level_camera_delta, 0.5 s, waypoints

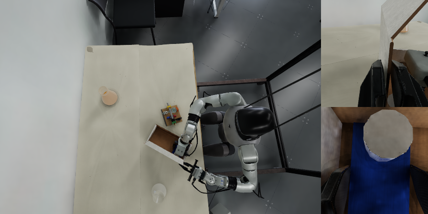R 112 1125 11, -25 82 -51, -90 0 43, 60. L 112 1000 -60, -88 1 48, 48 -6 88, 8. Camera 1143, 0 97 25, 100 0 0

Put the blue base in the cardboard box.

R501503502501500499515 L500500500500500500499
